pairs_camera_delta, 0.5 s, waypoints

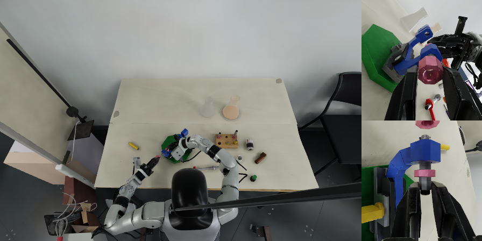R -59 145 1026, -77 28 58, -54 -77 -34, 12. L -122 196 1002, 68 -64 35, 38 -10 -92, 24. Camera 1053, -3 -53 -85

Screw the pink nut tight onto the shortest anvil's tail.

R: position x=+3 y=-4 z=+2 rotation rx=+0.5 ry=+1.2 rz=+1.1 grip=-12 | L: rotation rx=+0.1 ry=-0.1 rz=+0.0 grip=-24
